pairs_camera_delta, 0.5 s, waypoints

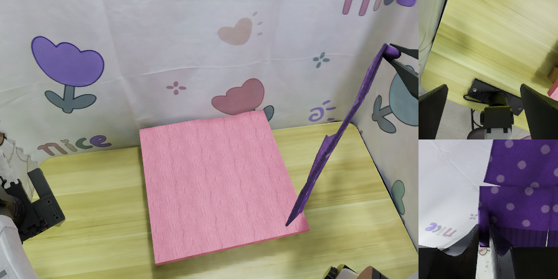R 249 -111 426, -37 -62 70, -40 78 48, 12. L -321 169 581, -26 25 93, 82 -45 35, 87. Camera 834, 0 -55 -84

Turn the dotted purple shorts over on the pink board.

R: position x=-2 y=+0 z=-5 rotation rx=+0.3 ry=-0.2 rz=+0.5 grip=-12 | L: position x=+0 y=+0 z=+0 rotation rx=-0.1 ry=+0.1 rz=+0.1
